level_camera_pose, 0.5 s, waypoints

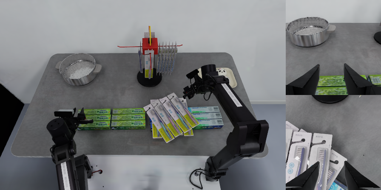R 220 753 529, -36 83 42, 81 6 58, 34. L -317 710 397, 2 35 94, 100 0 -2, 33. Camera 918, -2 83 56, 100 2 0
R555688382464583542581506558034 L421678349502535594600500498033

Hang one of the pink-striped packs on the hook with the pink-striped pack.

R554695372479592533587501550029 L421678349502534594600500498034
